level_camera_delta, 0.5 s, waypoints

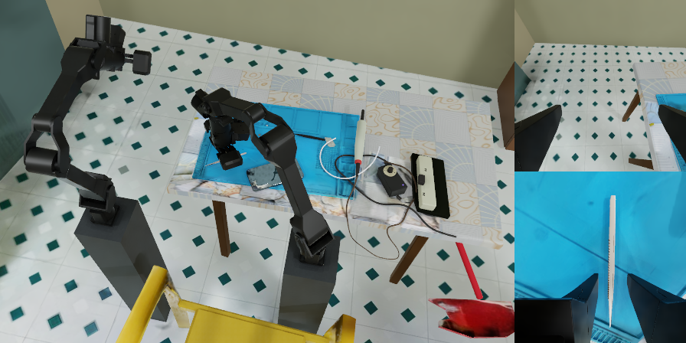R -106 1127 832, 2 100 -2, 37 -3 -93, 28. L -367 866 984, 16 64 75, 98 1 -21, 86. Camera 1148, 0 82 57, 100 0 0

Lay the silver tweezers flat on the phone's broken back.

R502509501501499500501
